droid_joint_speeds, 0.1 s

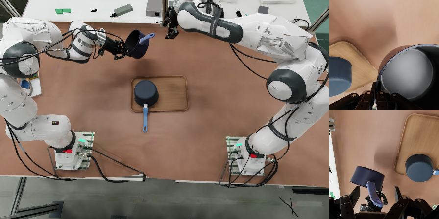R joints 31 12 12 -94 11 128 114, 514 -16 412, 15 39 -91, -96 -18 -23, 70. L joints 7 15 -25 -125 -65 137 -33, 533 211 195, 5 -73 -68, 90 -26 34, 6. Camera -224 -22 1153, 38 0 -93, 2 -100 1

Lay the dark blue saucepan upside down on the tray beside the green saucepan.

[0.10, -0.19, 0.01, -0.16, -0.42, 0.04, 0.28, 0.22, -0.01, 0.01, -0.12, -0.08, -0.71, -0.13, 0.41, 1.00]
